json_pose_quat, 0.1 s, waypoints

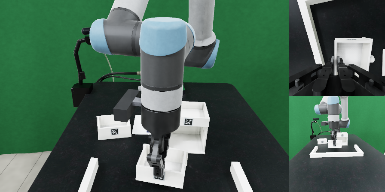R 586 -41 90, -1 0 -100, -98 22 1, 5. Camera 988 -61 444, -91 -2 -42, -3 100 0
{"arm": {"position": [0.586, -0.041, 0.090], "rotation": [0.001, 0.625, -0.781, -0.003], "gripper": 0.005}}

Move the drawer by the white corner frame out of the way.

{"arm": {"position": [0.582, -0.028, 0.093], "rotation": [-0.002, 0.585, -0.811, 0.001], "gripper": 0.000}}
